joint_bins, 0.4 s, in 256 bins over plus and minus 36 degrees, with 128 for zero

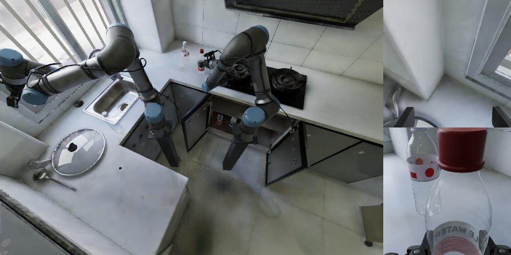R joints -49 -127 -119 40 86 2, 631 32 845, 74 52 -42, 58 -82 0, 56. L joints 20 -95 -95 -41 85 7, -77 987 1101, -11 63 -77, 98 18 0, 88. Camera -551 0 1698, 51 7 -86, 7 -100 -4

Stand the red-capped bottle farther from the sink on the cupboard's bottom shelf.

128 139 128 116 128 128 46 128 128 128 128 128 128 255
